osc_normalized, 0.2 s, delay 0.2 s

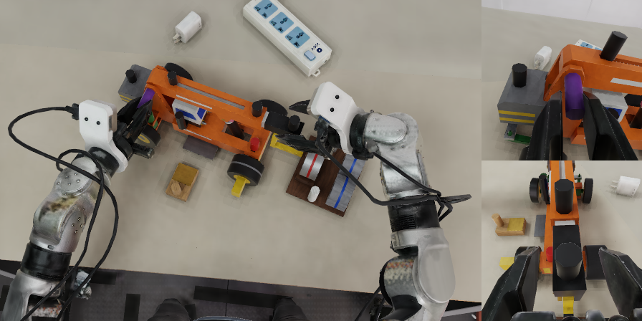R 392 -30 140, 20 85 -49, 97 -23 0, 46. L 396 196 128, 93 -29 -24, -24 -95 22, 14. Camera 60 -6 935, 32 5 -95, 15 -99 0

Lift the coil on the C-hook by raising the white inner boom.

[0.007, 0.029, -0.017, 0.000, 0.000, 0.000, -0.16, 0.000, 0.000, 0.000, 0.000, 0.000, 0.000, 1.00]
